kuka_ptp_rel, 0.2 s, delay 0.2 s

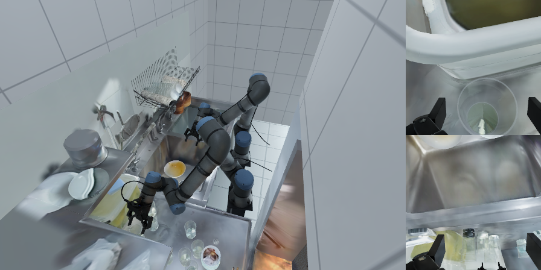R joints -85 -81 -143 -21 130 125, 387 -115 542, 27 67 -69, -93 38 0, 88. L joints -55 -114 -113 -6 112 -27, 568 539 503, 25 62 -74, 93 -37 1, 87. Camera 145 985 1604, 10 -75 -66, -99 -13 0

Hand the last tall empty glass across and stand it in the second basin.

R: GRIP(87.4)
L: PTP_REL {A1 -0.01, A2 -0.12, A3 0.06, A4 0.03, A5 0.01, A6 -0.04}
L: GRIP(45.7)
